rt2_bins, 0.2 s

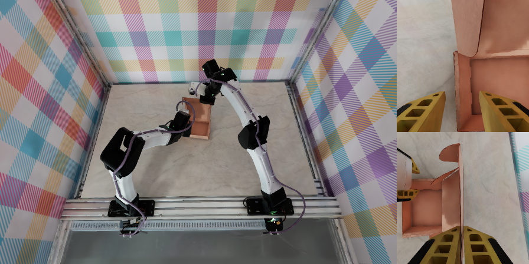R 478 -19 177, 26 38 -89, 96 -15 21, 1. L 400 84 57, 67 -12 -74, -19 -98 -2, 41. Camera -162 0 963, 50 0 -86, -1 -100 -1

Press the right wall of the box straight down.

0 128 128 127 128 128 128 255 127 127 127 129 128 127 140
